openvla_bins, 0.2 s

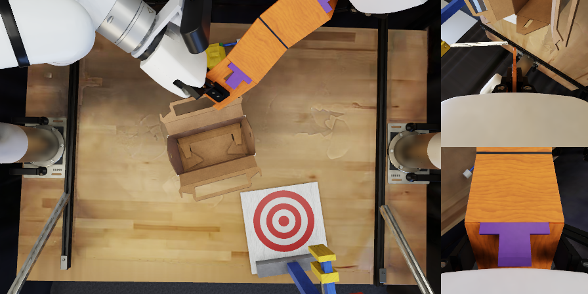R 158 -259 459, -50 -28 82, -70 -43 -57, 82. L 0 -104 554, 70 43 56, 1 -80 60, 3. Camera 860, 0 -3 -100

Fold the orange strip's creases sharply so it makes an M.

126 128 130 121 124 122 115 129 126 128 135 132 133 0
